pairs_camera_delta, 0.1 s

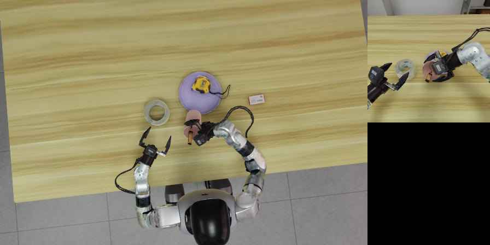R 30 34 1251, -73 5 68, 50 72 49, 74. L -97 46 1238, 41 -89 18, -91 -42 0, 84. Camera 1412, 0 -7 -100

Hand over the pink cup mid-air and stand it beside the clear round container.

R: position x=+1 y=-6 z=-9 rotation rx=-7.0 ry=-4.0 rz=+8.7 grip=-40 | L: position x=+0 y=+0 z=+0 rotation rx=+0.0 ry=+0.1 rz=+0.0
